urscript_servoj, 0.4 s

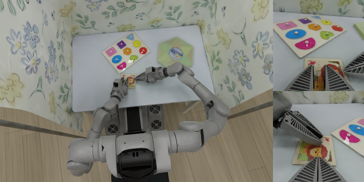R joints -64 -56 -41 -99 25 -14 53, 461 -45 20, 11 78 -61, 99 -13 1, 0. L joints 105 18 21 -135 -36 52 30, 469 33 24, 75 -27 -61, -22 -96 16, 25. Camera -11 -11 1272, 29 -2 -96, -10 -99 -1
servoj([-1.1219, -0.9740, -0.7138, -1.7347, 0.4397, -0.2423, 0.9212]) # right
rq_move(255) # right
servoj([1.8244, 0.3058, 0.3635, -2.3645, -0.6331, 0.9077, 0.5208]) # left
rq_move(201) # left

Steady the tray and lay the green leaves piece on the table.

servoj([-1.1220, -0.9746, -0.7169, -1.7366, 0.4387, -0.2524, 0.9211]) # right
servoj([1.8250, 0.3087, 0.3411, -2.3774, -0.6484, 0.9295, 0.5158]) # left
rq_move(200) # left
